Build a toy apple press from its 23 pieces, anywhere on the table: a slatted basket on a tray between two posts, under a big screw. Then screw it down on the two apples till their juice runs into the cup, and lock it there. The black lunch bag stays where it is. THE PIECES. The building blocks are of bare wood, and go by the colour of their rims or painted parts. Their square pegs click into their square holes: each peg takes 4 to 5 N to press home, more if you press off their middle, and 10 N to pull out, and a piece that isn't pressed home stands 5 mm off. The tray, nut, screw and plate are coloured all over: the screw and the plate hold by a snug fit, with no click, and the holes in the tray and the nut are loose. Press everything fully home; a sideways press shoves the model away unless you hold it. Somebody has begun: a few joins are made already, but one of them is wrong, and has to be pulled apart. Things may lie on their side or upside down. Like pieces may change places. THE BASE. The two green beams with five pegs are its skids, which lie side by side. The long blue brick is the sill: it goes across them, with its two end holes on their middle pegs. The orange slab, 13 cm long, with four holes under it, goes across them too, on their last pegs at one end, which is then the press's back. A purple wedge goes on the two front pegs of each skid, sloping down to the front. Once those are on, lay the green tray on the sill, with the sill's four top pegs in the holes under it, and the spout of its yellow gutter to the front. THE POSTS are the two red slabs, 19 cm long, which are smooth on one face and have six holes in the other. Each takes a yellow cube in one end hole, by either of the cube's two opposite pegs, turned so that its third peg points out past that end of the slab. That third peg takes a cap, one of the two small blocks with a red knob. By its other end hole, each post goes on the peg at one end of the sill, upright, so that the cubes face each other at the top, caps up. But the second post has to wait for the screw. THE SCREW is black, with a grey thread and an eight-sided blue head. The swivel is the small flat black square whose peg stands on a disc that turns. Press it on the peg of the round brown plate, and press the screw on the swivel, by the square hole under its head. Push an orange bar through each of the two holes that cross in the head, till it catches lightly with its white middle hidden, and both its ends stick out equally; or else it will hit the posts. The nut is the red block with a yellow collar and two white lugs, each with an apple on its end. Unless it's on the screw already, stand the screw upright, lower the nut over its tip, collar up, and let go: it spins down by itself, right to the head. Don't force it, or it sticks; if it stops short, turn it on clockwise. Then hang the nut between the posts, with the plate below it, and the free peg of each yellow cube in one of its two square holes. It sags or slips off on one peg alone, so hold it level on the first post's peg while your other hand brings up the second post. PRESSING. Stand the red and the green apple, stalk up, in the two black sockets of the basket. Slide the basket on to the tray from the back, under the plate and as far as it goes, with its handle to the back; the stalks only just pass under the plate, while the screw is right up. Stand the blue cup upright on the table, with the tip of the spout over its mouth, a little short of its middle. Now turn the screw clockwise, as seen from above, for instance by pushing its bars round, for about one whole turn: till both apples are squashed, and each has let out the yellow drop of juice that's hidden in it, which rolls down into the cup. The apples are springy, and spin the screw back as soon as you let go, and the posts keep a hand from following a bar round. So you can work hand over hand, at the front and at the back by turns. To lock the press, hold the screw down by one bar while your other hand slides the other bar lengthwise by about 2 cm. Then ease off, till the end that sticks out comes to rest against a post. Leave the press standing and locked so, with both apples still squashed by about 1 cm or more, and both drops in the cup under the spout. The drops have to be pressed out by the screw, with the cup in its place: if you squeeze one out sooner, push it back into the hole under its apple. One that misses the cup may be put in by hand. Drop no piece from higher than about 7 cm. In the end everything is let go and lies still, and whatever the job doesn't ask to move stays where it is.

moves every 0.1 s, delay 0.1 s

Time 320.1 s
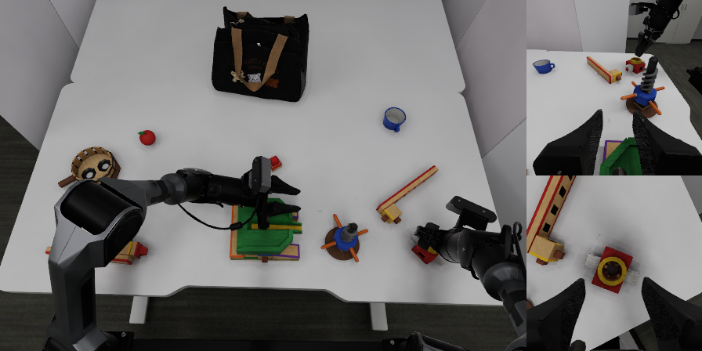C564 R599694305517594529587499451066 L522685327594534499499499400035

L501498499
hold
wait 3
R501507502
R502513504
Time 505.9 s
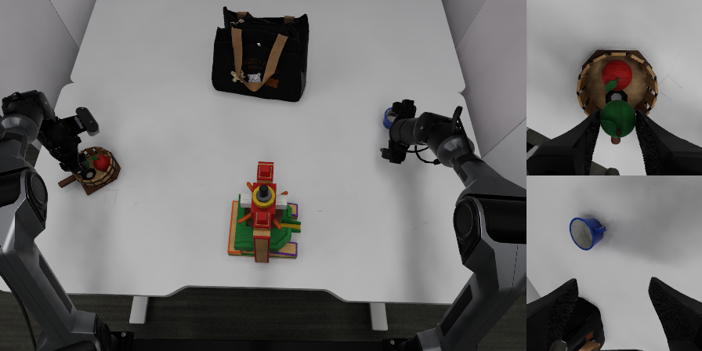C564 R581691376495585553478551417083 L389698356500600498559499419041

R514510513492516519500
R513510513493515519500
R513510513493515519500
R513510513494514520500
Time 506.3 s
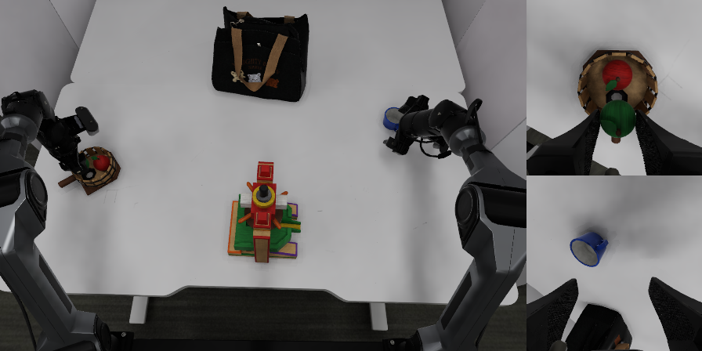C564 R587694381488586550453540421083 L389698357499600499558499419041

R512509513494514520500
R512509513494513521500
R511508513495511520500
R509507511496510519500
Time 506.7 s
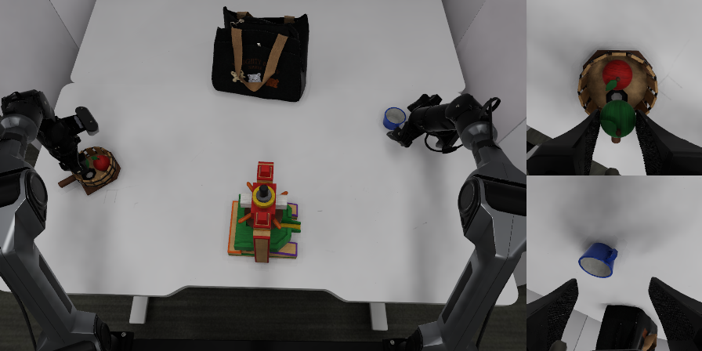C564 R592696386478584550434525429083 L389698357499600499558499419041

R507507508496508516500
R503505504497504511500
R501504503498503509500
R501503503498502509500
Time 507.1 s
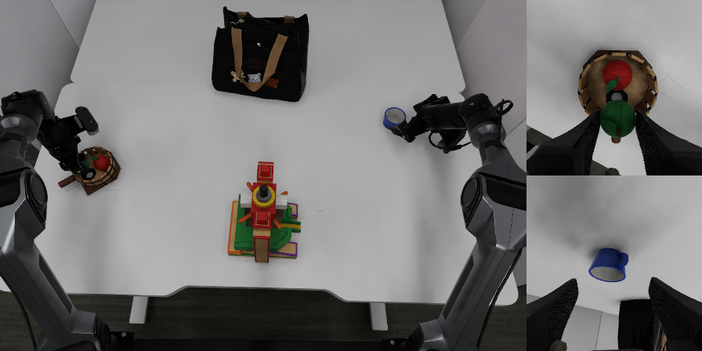C564 R595698389471581551424514436083 L389698357499600499558499419041

R503504505498503510500
R504504504498503510500
R504504504498503510500
R502504503498502508500
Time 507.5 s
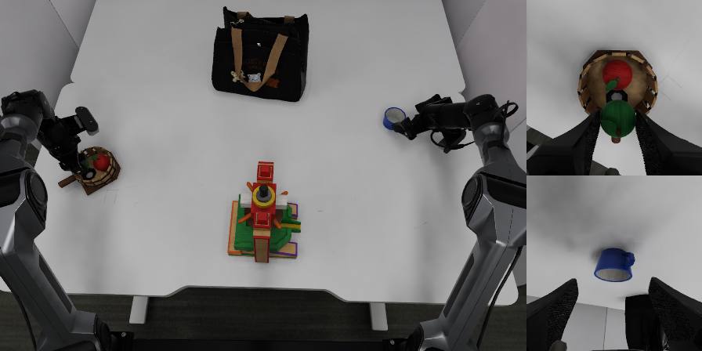C564 R597698391467578553421507439083 L389697357499600499558499419041

R499503501498501506500
R498502499498500504500
R497501498498499503500
R497501498
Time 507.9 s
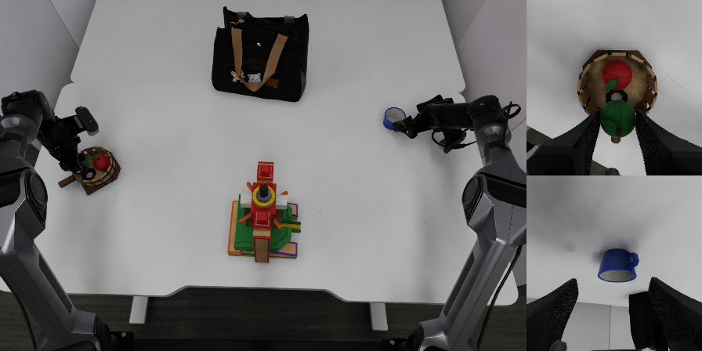C564 R598699392465577553419504441083 L389698357499600499558499419041

R498502498
R498502498
R498502498
R498502498
R498502498
R498502498
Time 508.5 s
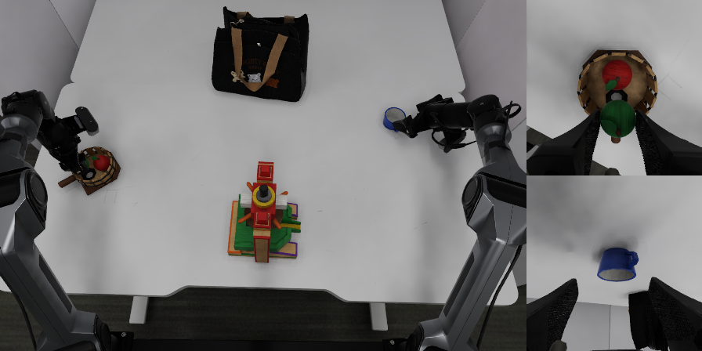C564 R598699392464577553419503441083 L389698356499600499558499419041

R499502498
hold
hold
hold
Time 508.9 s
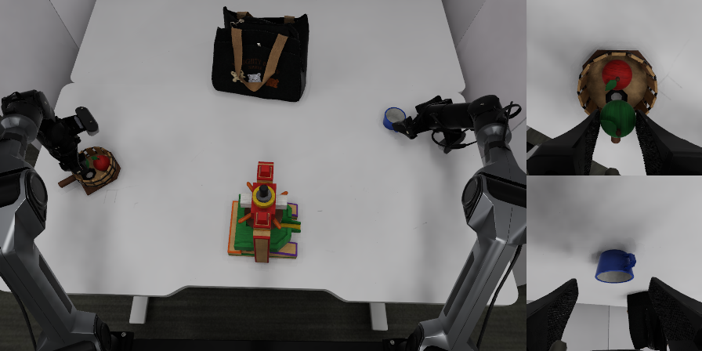C564 R597699392463577552420502440083 L389698356499600499558499419041

hold
L499503500499500501500
L499506500
L499511501
L499515501
L500518501
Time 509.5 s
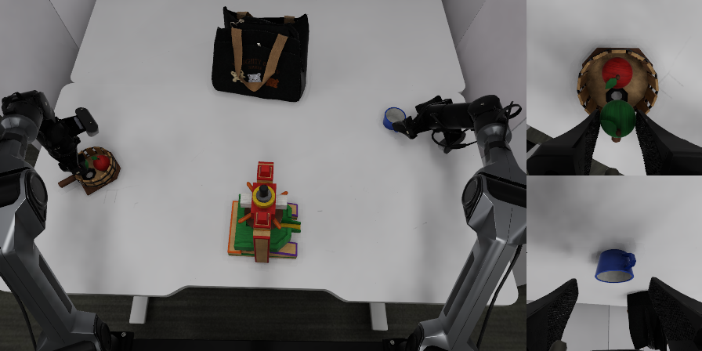C564 R597699392463577552420501440083 L389698356498600498558500419041

L500519501
L500517501
L500515501
L501515500
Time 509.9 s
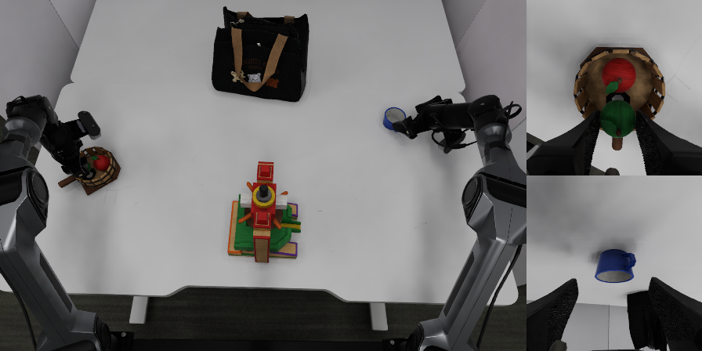C564 R597699392463577552420501440083 L388702356498600498558500419041

L501513500
L501513500
L501513500
L501511500
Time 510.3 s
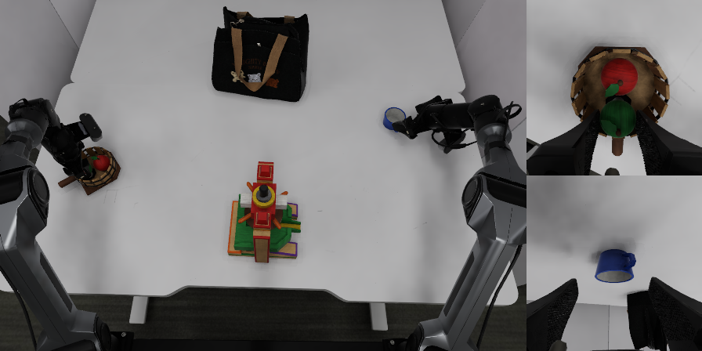C564 R597699392463577552420501440083 L388704356498600498558500419041

L501511500
L501509500
L501508500
L501507500
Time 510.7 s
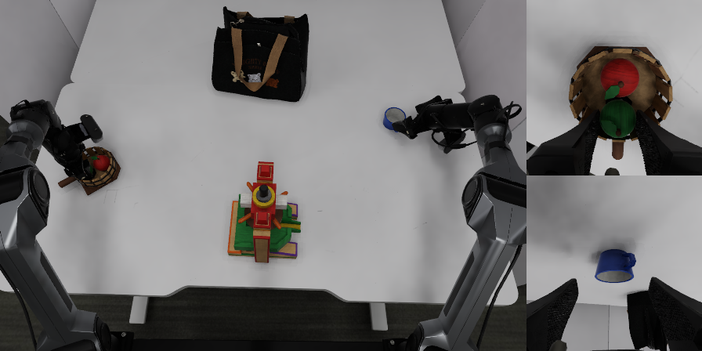C564 R597699392463577552420501440083 L388705356498600498558500419041

L501507500
L501506500
L501504501
L501504501
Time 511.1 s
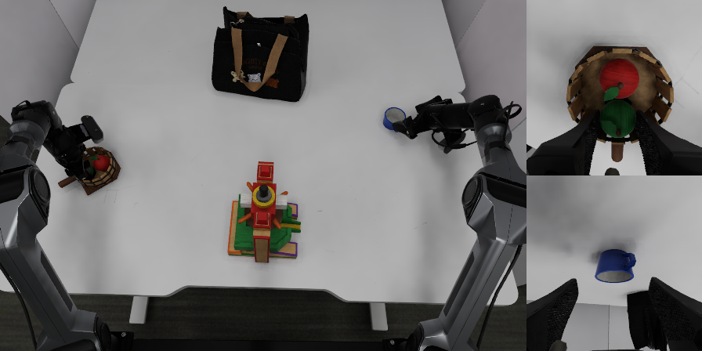C564 R597699392463577552420501440083 L388706356498600498559499419041

L501503500
L500502501
L500502501
hold
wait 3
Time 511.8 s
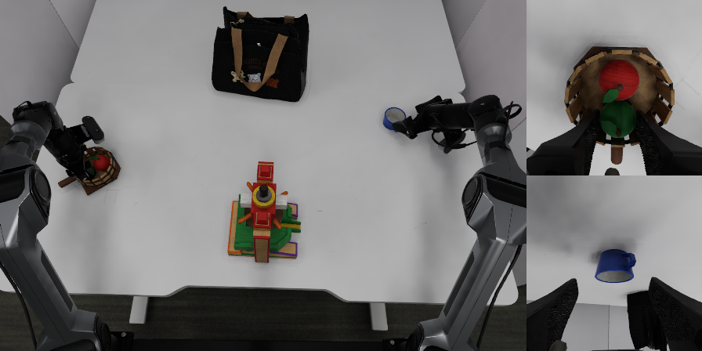C564 R597699392463577552420501440083 L389707356499600497559499419041

hold
hold
hold
hold
R495510506500504500500 L500499501500500501514
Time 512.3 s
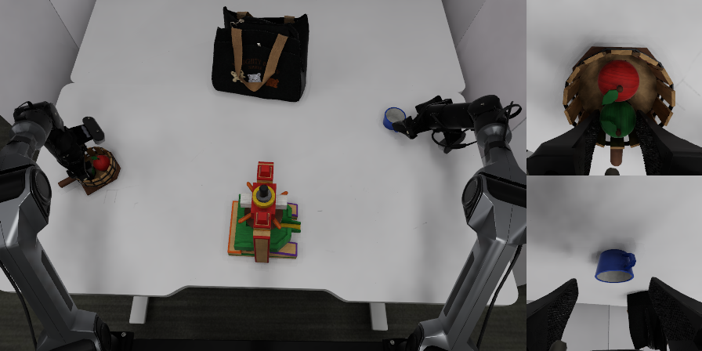C564 R597699392463577552420501440083 L389707356499600497559498419041

R491520512500507500500 L499499501500500501506
R487527516500510500500 L500490501501500501500
R485531517500511500500 L499480501502500501500
R488522512500508500500 L500481501
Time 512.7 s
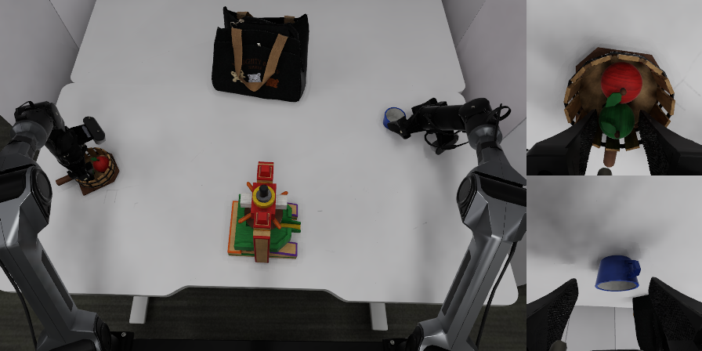C564 R595704395466577554416500446083 L389707356498600497559499419048

R494512506500504500500 L500475501503500501500
R498504503 L500473499
R501502502 L501473498502500500500
R501501502 L501479498
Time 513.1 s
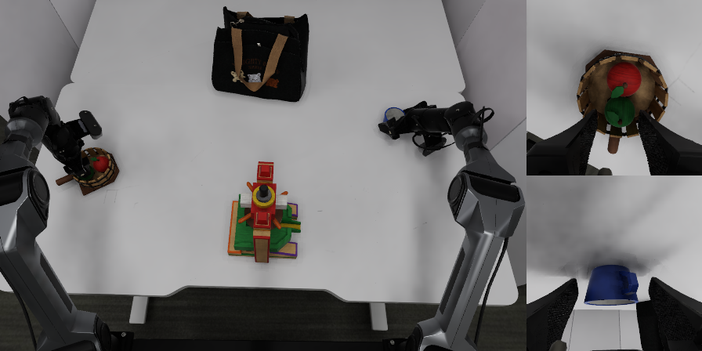C564 R592709396467577554414499449083 L389701357497600500559502419048

R501501502501502499495 L500482498
R501501502501502499495 L500484498
R501501502501501499490 L501483498501501500500
R500501502501501499491 L501483498
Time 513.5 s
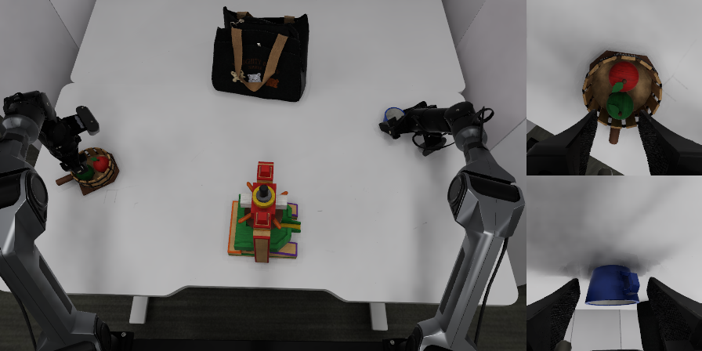C564 R593709397467577555414499450077 L389697358497600501559503419048

R500501501501501499495 L500483498
L500484498
L501485498501500500500
R500501501501501499495 L501487498
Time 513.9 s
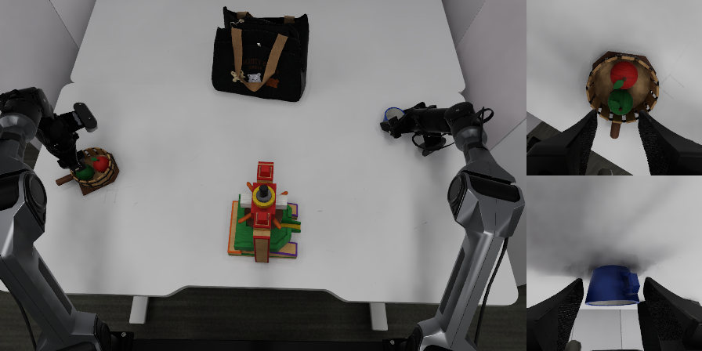C564 R593709397467577555413499450070 L389694358496600502559504419048

R500500501501501499495 L501490498
R500499501501500499490 L500493497
R500499501501500499490 L500494497
R500499501501500498490 L500494497
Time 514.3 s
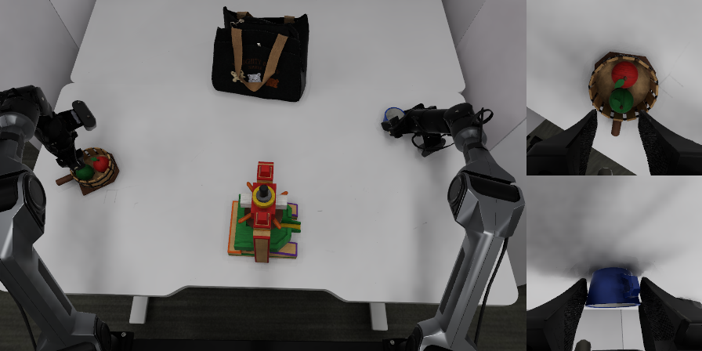C564 R593709397468577555413499451060 L389693358496600503558505419048

R499499501501500499490 L501494497
R500499501501500499490 L501494497
R500499501501500499495 L500494497
R500499501501500498495 L500494497
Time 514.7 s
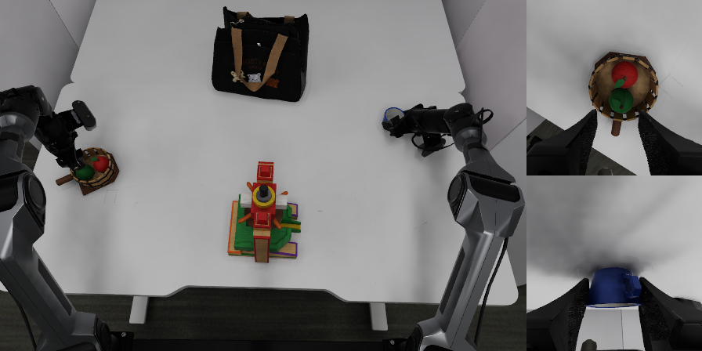C564 R593709397468577555413499451057 L389693358496600503558505419048

R500499501501500498495 L500494497
R500499501501500499505 L501494497
L501494497
L501494497
L500494497
L500494497
L501495497
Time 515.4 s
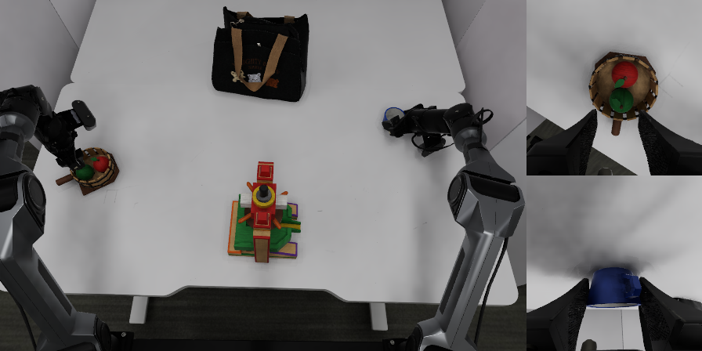C564 R593709397468577556413499451057 L389692358496600504558505419048

L501496497
L501496497
L501496497
L501497497
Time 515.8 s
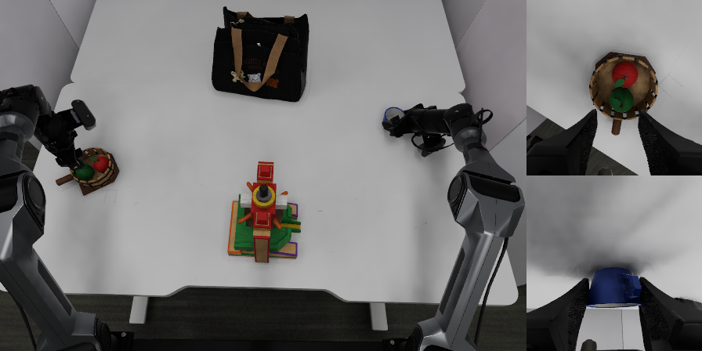C564 R593709397468577556413500451057 L389692358496600504558506419048

L501498498
L501498498
L500498498
L500498498
L501499498
L501498498
L501498499
L500499498
L500499498
L501498499
L501498499
L500498499
L500498498
L500498499
R498486498500499500500 L500499498500494499500
R496473495500498500500 L499500498500488498500
R488476482499494500500 L498500497501484497500
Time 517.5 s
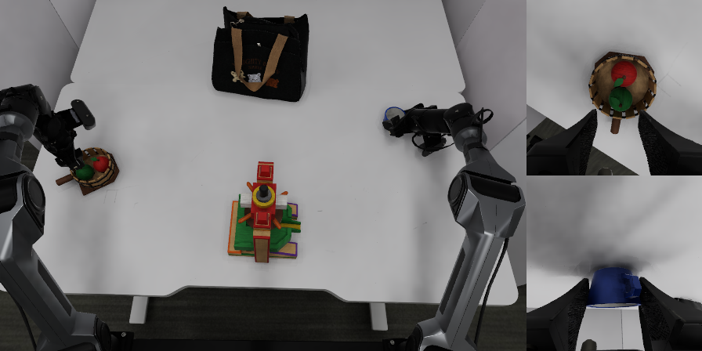C564 R593708397469577556413501451057 L389691358496600503560505420048

R480484471499490501500 L497501497501482496500
R476495465498487501500 L497501497501483496500
R473500463498486502500 L498501497500483496500
R472500463499486503500 L498502496500483496500
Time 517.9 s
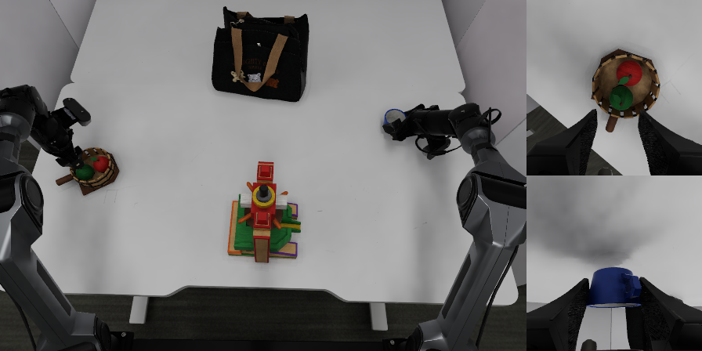C564 R589702389466578553418502443057 L388691357497600504573505432048

R471499462499486503500 L498502496500483495500
R478498473500489503500 L499502497500487496500
R478498472500489503500 L499503497500487496500
R476498469500488503500 L499504497500485496500
